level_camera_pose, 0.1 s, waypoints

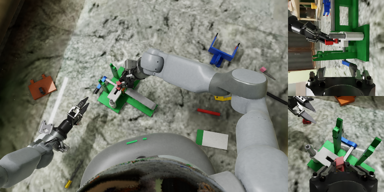R -116 1153 339, -52 85 -5, -6 2 100, 18. L -257 1136 254, 53 25 81, -13 97 -22, 61. Camera 1261, 0 97 24, 100 0 0
R471788335448585495494502600018 L436784313553525581487597478061

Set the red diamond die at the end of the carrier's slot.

R471789335449586497495500600000 L436784314553525581487597478061
